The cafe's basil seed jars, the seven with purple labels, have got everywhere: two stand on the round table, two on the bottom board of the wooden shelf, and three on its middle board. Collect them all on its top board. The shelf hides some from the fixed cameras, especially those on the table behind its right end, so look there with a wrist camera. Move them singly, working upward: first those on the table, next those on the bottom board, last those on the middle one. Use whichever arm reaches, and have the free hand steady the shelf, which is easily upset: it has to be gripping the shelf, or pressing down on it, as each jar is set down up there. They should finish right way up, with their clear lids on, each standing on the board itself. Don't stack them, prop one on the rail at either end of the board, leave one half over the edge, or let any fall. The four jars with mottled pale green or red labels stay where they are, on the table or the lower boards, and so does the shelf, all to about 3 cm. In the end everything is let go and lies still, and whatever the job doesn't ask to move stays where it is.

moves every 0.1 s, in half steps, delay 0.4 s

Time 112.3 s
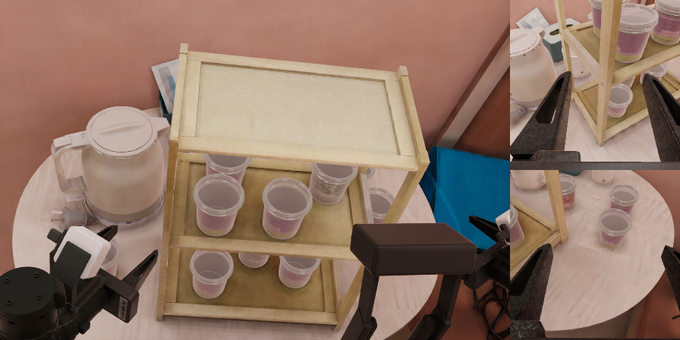C548 R601697394446532578581496558089 L483670361550514585586502449059

R503542549500480502500 L508478519500518498500
R508548547496484501500 L506480519498514498500
R504550543498484502500 L506480519498510500500
R502552547499482504500 L510476515500510498500
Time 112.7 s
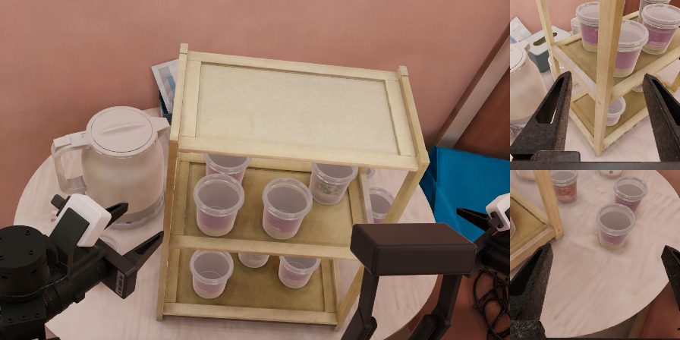C548 R601703402437533571574497567089 L485666365561515578578501438059

R504556547497484504500 L510474513500510498500
R502558545499484504500 L507488509500506500500
R498558542503482506500 L506494503
R497552536501486506500 L504500499
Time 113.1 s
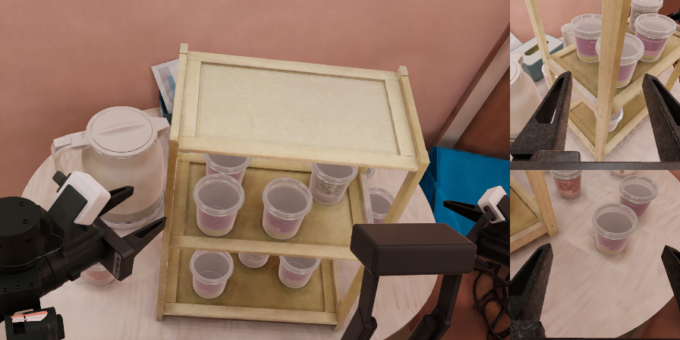C548 R601711411428532561564497577089 L486662368567514572573501432059

R492544529499488504500 L504500499
R487534522501490504500
R485530518501490504500
R484526512500492502500
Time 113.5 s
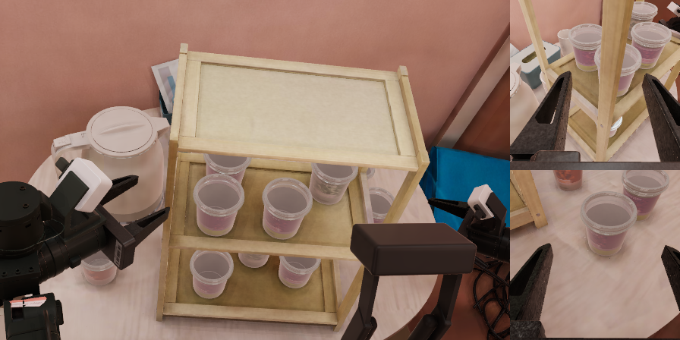C548 R601722419420529552554499584089 L487659369570514571571501430059

R491514509
R489512507500496500500
R489512507502496502500
R485514504
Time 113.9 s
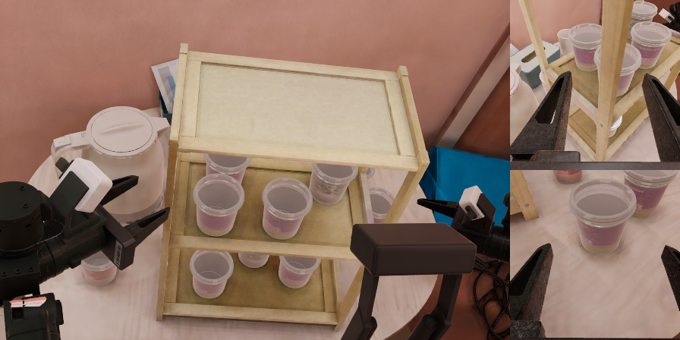C548 R599729423416526547549499587089 L487660369570514570571501430059

R485514504500496502500
R485512504
R487512504498496502500
R492508503
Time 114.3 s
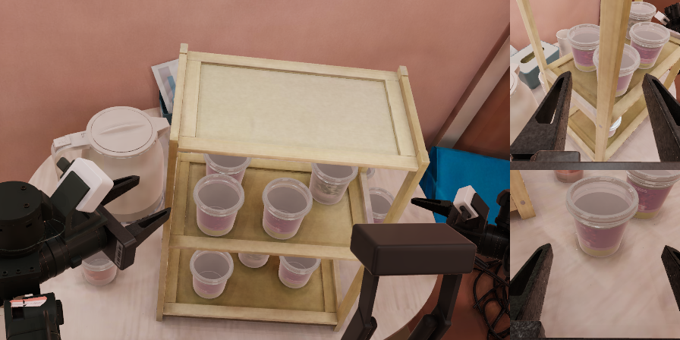C548 R598730425414525545546498589089 L487659369570514570571501429059

R496504501
hold
hold
hold
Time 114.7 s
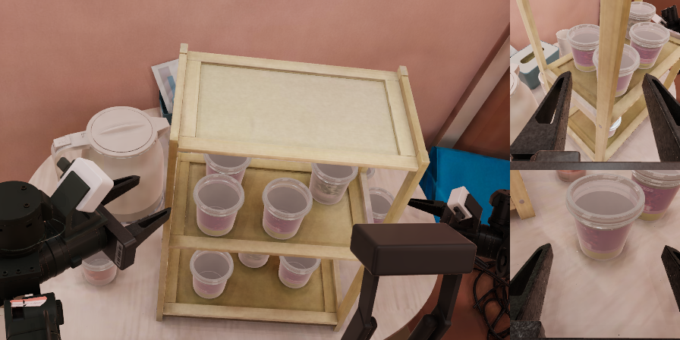C548 R596732425413524544545498590089 L487659369570514570571501429059

hold
R484506502 L511502510
R469510506 L522504519
R460512509 L526504520500502498489
R460510513 L526504518500502498489
R462508515 L520506515500502500486
R462506515 L518506513500502500491
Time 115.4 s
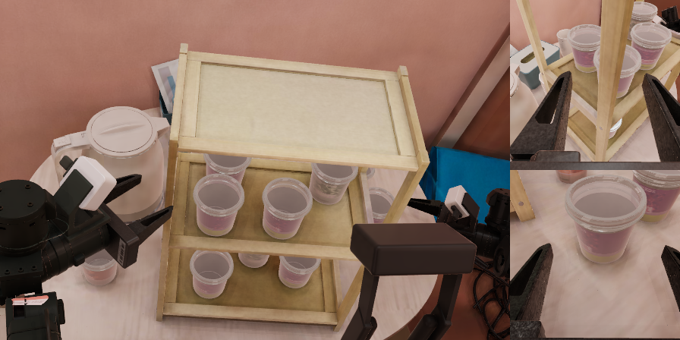C548 R594733426413524543544500590089 L489659371570514570571501430059

R477504509 L509502507500500500495
R485502508502500498483 L506502503500500500492
R487502510502500498483 L504500503500500500492
R491502507500500500470 L504500503
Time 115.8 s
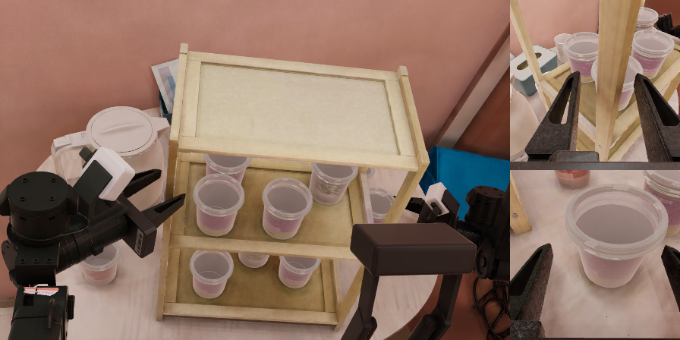C548 R586735429413524543544500590089 L493660374570513570571501429044

R496502501500500500477
R502502502500502500488
R502502500500502500494
R502502500500502500494
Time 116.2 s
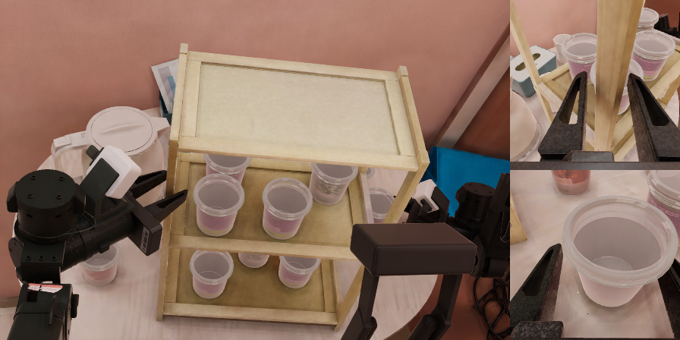C548 R582735430413524542543499590068 L494660375570514570570501429034

R502500502500502500494
R502492502500500498504
R500486500
R500486500
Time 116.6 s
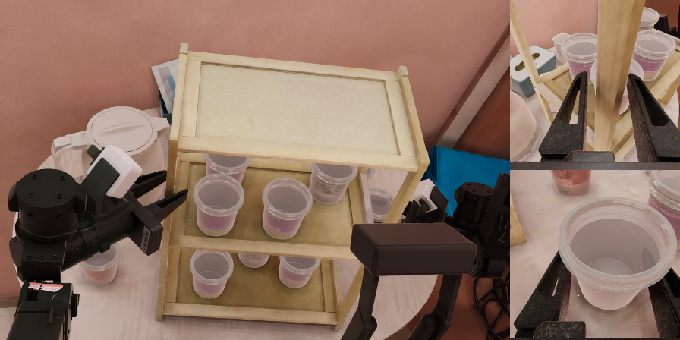C548 R582735430413523542543499590057 L494660375570514570570501429034

R502486502
R502486502
R502484502
R502482502
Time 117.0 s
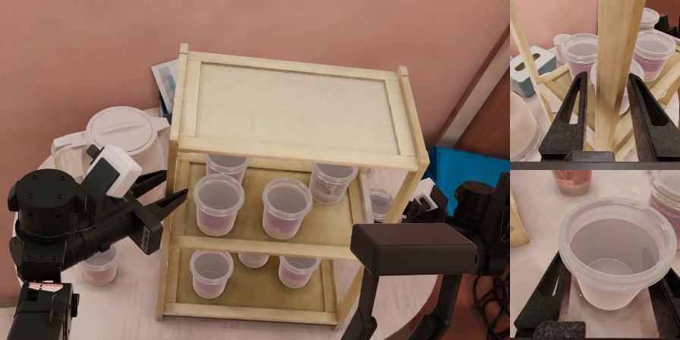C548 R582734430413524542543500590057 L494660375570513570570501429034

R502482502
R502488502
R500496502
hold
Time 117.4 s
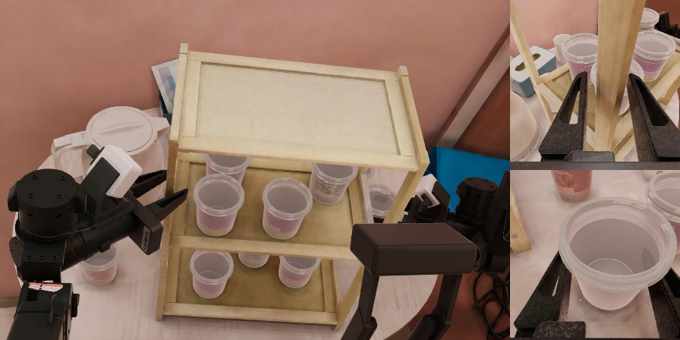C548 R582732430413524542543500590057 L494660375570513570570501429034

R502500500
R502476500 L500500500500500500478
R502454500 L500500500500500500478
R502430500504504501500 L500500500500500500487
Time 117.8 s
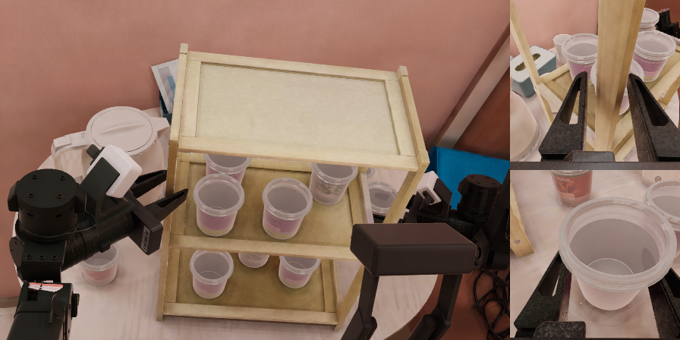C548 R582730430413524542543499590057 L494660375570513570570501429034

R500422500 L500500500500500500492
R500438498 L500500500500500500492
R501438496500504500500 L500500500500500500492
R503430496500506500500
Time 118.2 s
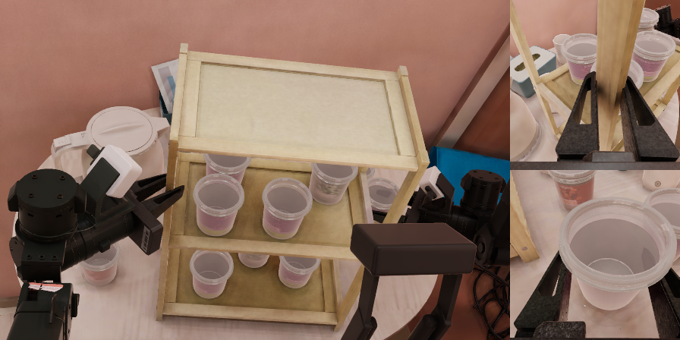C548 R582725430413524542544500590057 L494660375570513570570501429020

R501420494502506498500
R500442498504504499500
R499446494502504500500
R499440490500506500500
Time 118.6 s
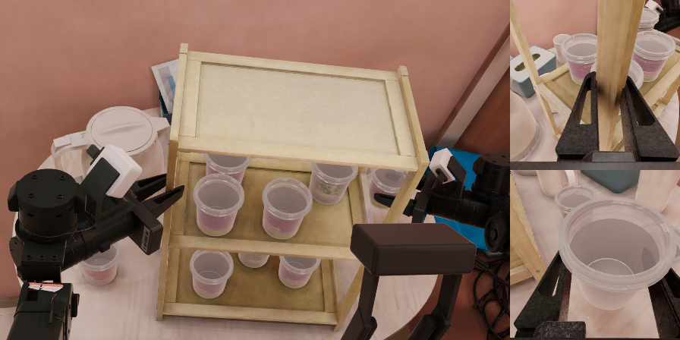C548 R582713429414524544546501589057 L494660375570513570570501429020

R498422488502506500500
R499440494504504501500
R499444492502506498500
R500440488500508498500
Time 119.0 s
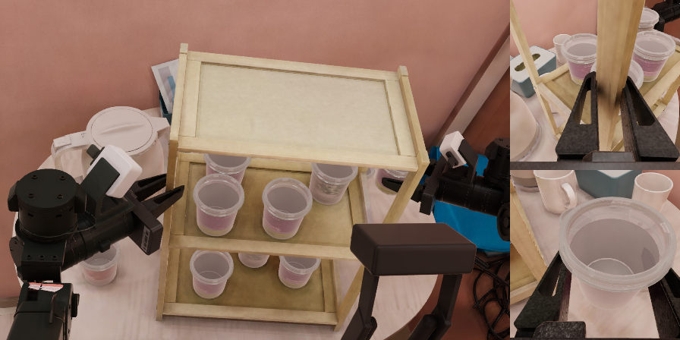C548 R582701428415525547549501587057 L494660375570513570570501429020

R496420483504508501500
R499440490504506501500
R500446488502504500500
R500440486500508500500
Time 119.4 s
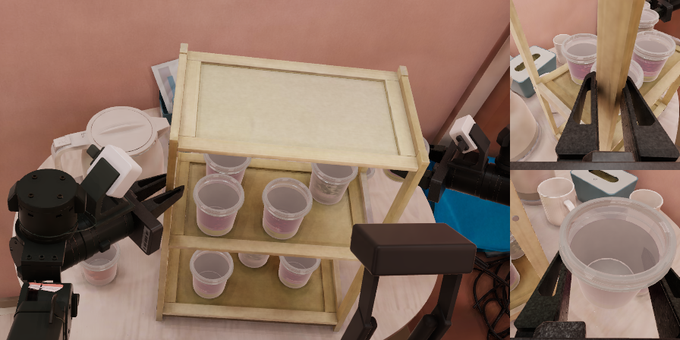C548 R582690426417525550552501585057 L494660375570513570570501429020

R498422482502510500500
R498440486506506499500
R498444484504506499500
R498440482500508500500
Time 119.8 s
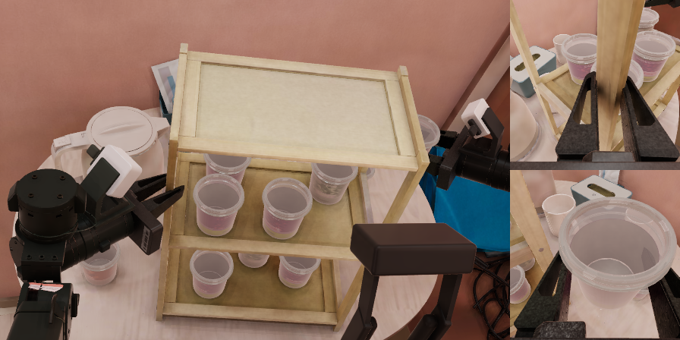C548 R582678423420525554556501583057 L494660375570513570570501429020

R497424475502508500500
R498438484506506501500
R498444482504506501500
R499442478500508500500
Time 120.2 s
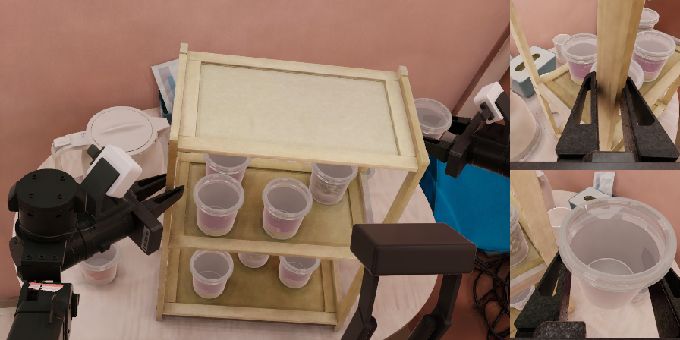C548 R582667420423525558560500580057 L494660375570513570570501429020

R498428473500510500500
R497438479504506501500
R497442477504506501500
R498440473502510500500
